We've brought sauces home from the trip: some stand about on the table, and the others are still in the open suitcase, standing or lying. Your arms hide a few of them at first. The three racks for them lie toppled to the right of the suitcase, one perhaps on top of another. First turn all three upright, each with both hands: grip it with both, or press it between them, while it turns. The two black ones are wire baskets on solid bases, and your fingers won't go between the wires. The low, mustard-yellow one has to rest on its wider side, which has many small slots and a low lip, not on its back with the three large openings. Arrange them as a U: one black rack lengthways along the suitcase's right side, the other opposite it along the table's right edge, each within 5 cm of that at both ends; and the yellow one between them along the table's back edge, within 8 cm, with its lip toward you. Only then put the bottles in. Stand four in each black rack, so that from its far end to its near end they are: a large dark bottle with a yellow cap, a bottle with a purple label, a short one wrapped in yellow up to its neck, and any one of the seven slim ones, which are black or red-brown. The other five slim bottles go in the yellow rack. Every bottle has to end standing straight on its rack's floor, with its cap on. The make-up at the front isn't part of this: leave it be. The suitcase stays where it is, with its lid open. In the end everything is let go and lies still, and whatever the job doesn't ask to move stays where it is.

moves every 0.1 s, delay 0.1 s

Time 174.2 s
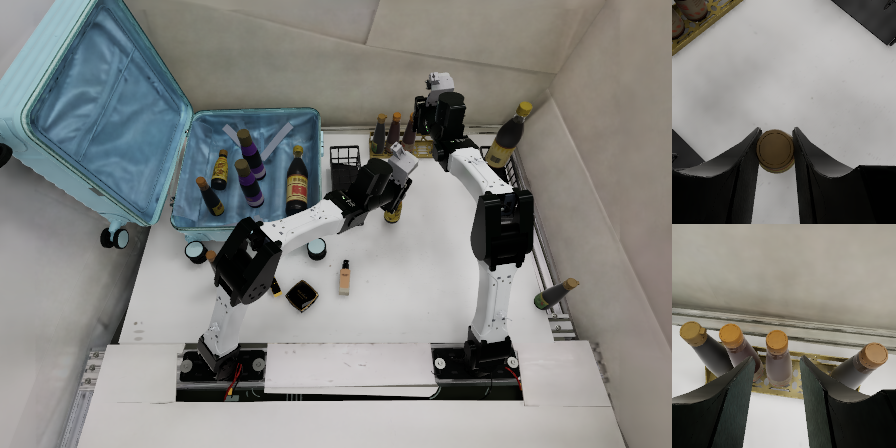C560 R561685452488522597599500512038 L541703391566542562570496429026

L499519499
L500514500
L501509501
L502509501
L501510501
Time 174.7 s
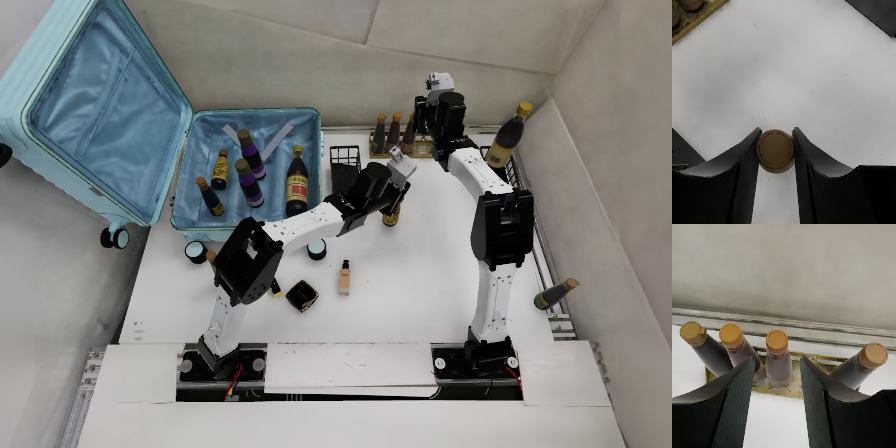C560 R561685452488522597599500512038 L540706390565543562570496429026

L501511500
L500510500498500500526
L501509500498500500526
L501508500498500500524
L500510499497500502500
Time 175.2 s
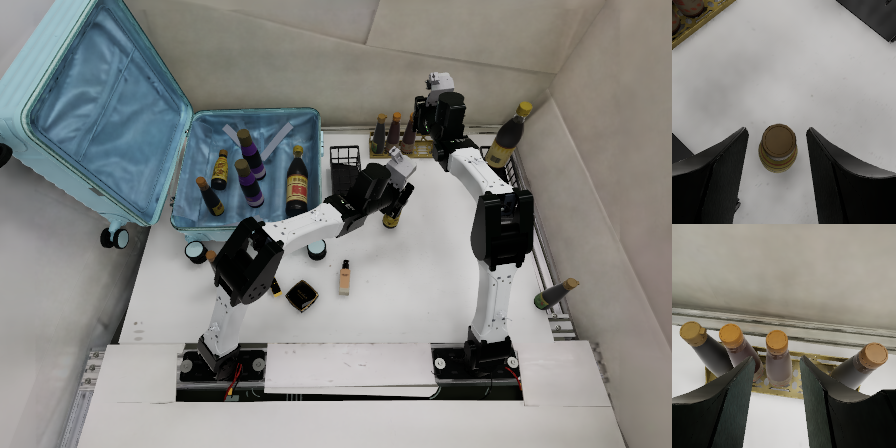C560 R561685452488522597599500512038 L541705390567541562570495429049

L498513498497500503500
L498513499497500503500
L498511498497500503500
L498508498498500503500
L498504498
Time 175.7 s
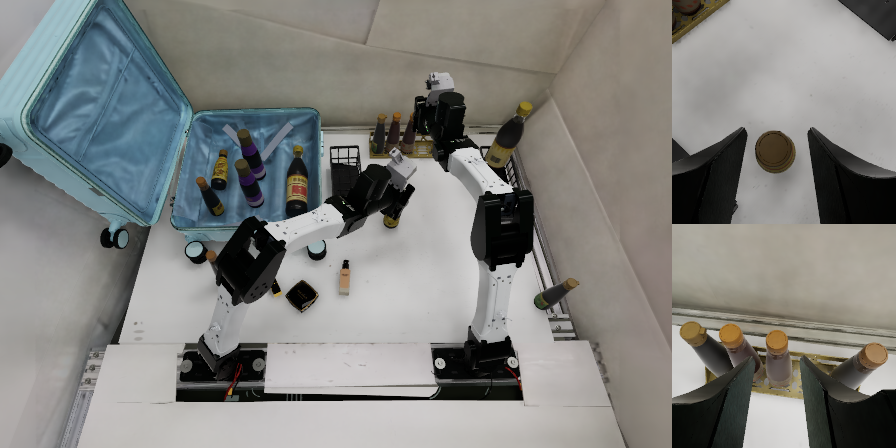C560 R561685452488522597599500512038 L541708390566542562570494429050

L492490494
L487477489
R487501494501497500500 L478459481
R475501489502495501500 L469440474
R451503478504491502505 L453431474502495497500
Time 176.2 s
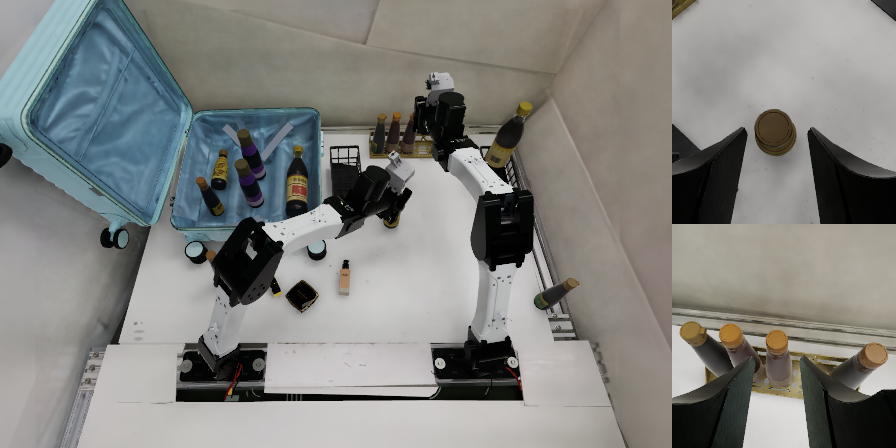C560 R560686451488522597599500512038 L538708387564548560570495429050

R429501467505487503505 L440433475502490497500
R411490460508483504506 L424450476500484499500
R406475459512482506500 L412465481497479502500
R411467460515483508505 L404473485496475503500
R416470461514485509500 L402473484496474504500
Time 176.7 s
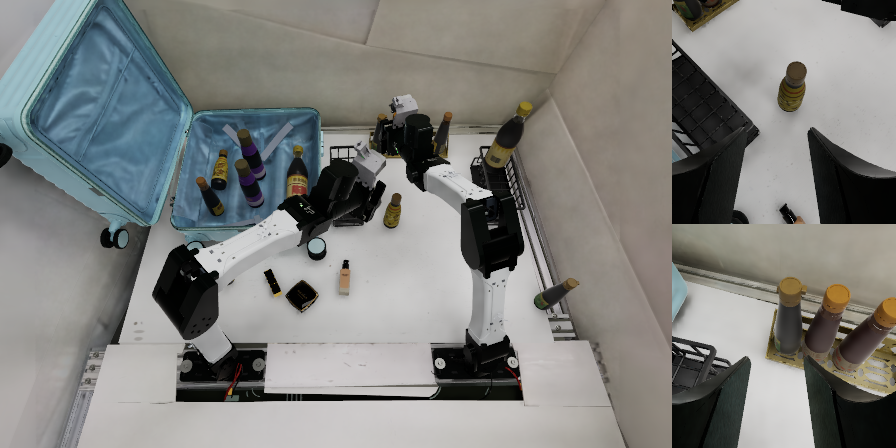C560 R533694440472523593596500529045 L516686376560545567577492436050

R417475460513485509506 L401473482496474504500
R416479459511485509500 L401474480496474504500
R415482458510485509505 L401476479495474504500
R417485459509485509500 L401481478494475505500
R417492460508486508505 L402483476493475505500
